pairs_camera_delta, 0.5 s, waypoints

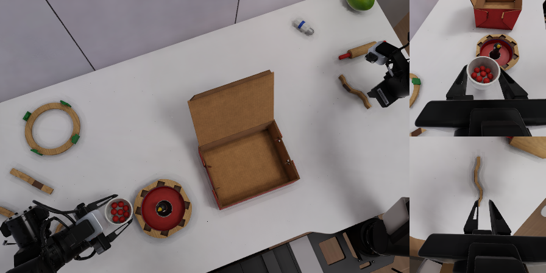R 417 -110 848, -15 6 99, 81 -57 16, 22. L -183 160 751, 65 -38 66, 57 82 -9, 58. Camera 843, 0 -26 -97

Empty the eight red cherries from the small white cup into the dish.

R: position x=+0 y=+0 z=+0 rotation rx=+0.0 ry=+0.0 rz=+0.0 grip=+1 | L: position x=-2 y=-1 z=-2 rotation rx=+0.4 ry=-0.1 rz=-0.3 grip=-41
